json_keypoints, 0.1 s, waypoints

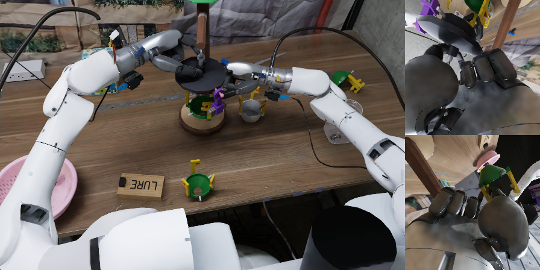R 528 14 251, -36 81 -47, -90 -43 -3, 7, tips -70 -145 229, -69 -162 229, -35 -137 137, -14 -139 133, 0 -145 126. L 494 55 380, -22 -69 -69, 95 -33 2, 22, tips -78 143 214, -78 175 215, -43 145 119, -22 148 117, -5 154 112. Camera -173 166 968, 61 -11 -78, -17 -99 0
{"right": {"points": [572.1, -82.5, 307.6, 540.8, 19.9, 251.8, 516.1, 8.2, 250.9], "thumb": [-69.6, -145.3, 229.4], "index": [-68.7, -161.7, 229.3], "middle": [-34.8, -136.9, 137.1], "ring": [-14.0, -139.0, 133.2], "little": [0.3, -144.9, 126.0]}, "left": {"points": [521.0, 137.6, 462.5, 513.7, 47.8, 380.5, 474.3, 61.4, 379.7], "thumb": [-78.2, 143.2, 214.1], "index": [-77.5, 175.1, 214.7], "middle": [-42.8, 144.8, 119.1], "ring": [-22.3, 148.2, 117.5], "little": [-5.3, 154.1, 112.1]}}

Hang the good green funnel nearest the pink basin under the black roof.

{"right": {"points": [565.9, -73.9, 306.4, 532.6, 27.2, 250.2, 514.4, 18.9, 249.7], "thumb": [-69.7, -145.2, 229.5], "index": [-68.6, -161.6, 229.3], "little": [0.3, -144.9, 125.9]}, "left": {"points": [520.5, 139.1, 462.9, 508.2, 51.1, 381.1, 481.6, 59.9, 380.5], "index": [-78.0, 176.1, 215.0], "ring": [-22.2, 148.2, 117.6], "little": [-5.3, 154.2, 112.1]}}
